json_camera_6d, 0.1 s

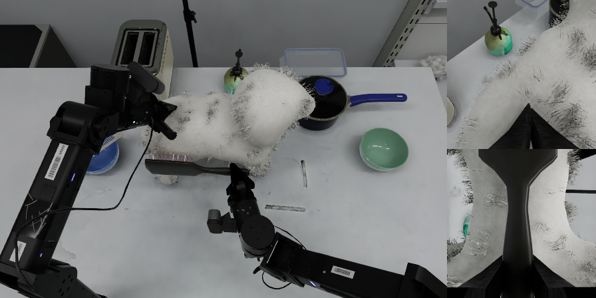R 24 48 752, -25 -84 48, -6 -49 -87, 23. L -116 -89 734, 55 -17 82, 69 64 -33, 0. Camera 895, -3 -45 -89
{"right": {"position": [0.024, 0.048, 0.752], "rotation": [-0.967, 0.245, -0.075, -0.056, -0.487, -0.872], "gripper": 0.023}, "left": {"position": [-0.116, -0.089, 0.734], "rotation": [0.470, -0.746, -0.472, 0.693, 0.643, -0.326], "gripper": 0.000}}

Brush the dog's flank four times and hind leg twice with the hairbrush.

{"right": {"position": [0.018, 0.050, 0.777], "rotation": [-0.957, 0.288, -0.024, -0.119, -0.466, -0.877], "gripper": 0.000}, "left": {"position": [-0.118, -0.078, 0.743], "rotation": [0.482, -0.767, -0.424, 0.698, 0.629, -0.343], "gripper": 0.000}}
